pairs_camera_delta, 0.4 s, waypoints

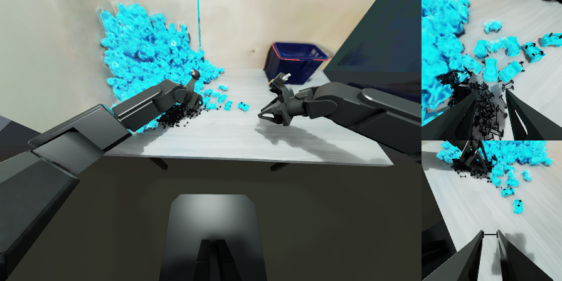R 190 -99 429, -57 1 82, 58 -71 41, 26. L -64 -190 571, 43 -8 90, 77 55 -32, 49. Base. Camera 453, 1 -49 -87

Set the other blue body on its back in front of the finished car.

R: position x=+4 y=+0 z=+1 rotation rx=+0.0 ry=+0.2 rz=+0.0 grip=-6 | L: position x=-1 y=-1 z=+3 rotation rx=+0.0 ry=-0.4 rz=+0.1 grip=+1 | base forward=+0 left=+0 turn_left=+0.0
